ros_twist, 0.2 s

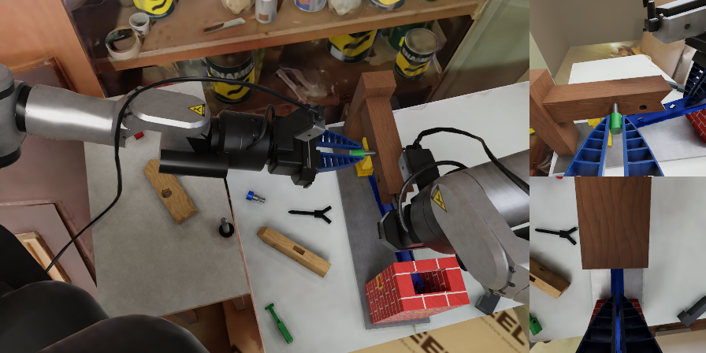R 436 -48 112, 9 13 -99, 76 -65 -2, 4. L 484 96 142, 68 -69 -26, -71 -70 -1, 16. Camera 152 -21 775, 29 28 -91, 69 -72 0

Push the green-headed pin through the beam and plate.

right_twist: {linear: {x: 0.000, y: 0.000, z: 0.000}, angular: {x: 0.00, y: 0.00, z: 0.00}}
right_gripper: {position: 0.000}
left_twist: {linear: {x: -0.007, y: 0.004, z: -0.007}, angular: {x: -0.02, y: -0.05, z: 0.03}}
left_gripper: {position: 0.000}
